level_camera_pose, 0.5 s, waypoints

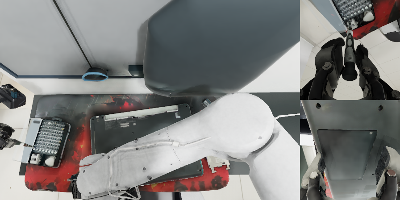R -113 728 -1, 0 100 6, -21 -6 98, 85. L -389 562 78, 4 100 -7, 83 -8 -55, 16. Camera 760, -1 94 33, 100 1 0
R472682250500600506479494598085 L403640269504600493583492445016

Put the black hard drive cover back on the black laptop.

R471682248499600505479495598084 L403640269504600493583492445000
